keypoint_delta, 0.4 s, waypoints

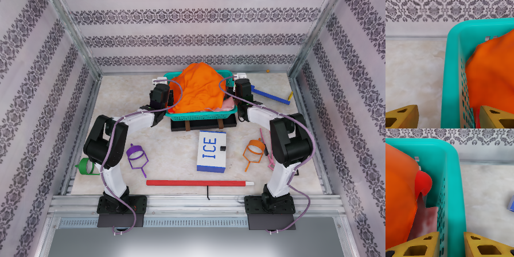R 185 799 671, -6 49 87, 100 3 5, 16. L -154 796 657, -4 45 89, 100 1 4, 46. Camera 945, -1 87 50, 100 2 0

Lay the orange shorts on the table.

R500500500515500501485500499 L501460471493508497502508496
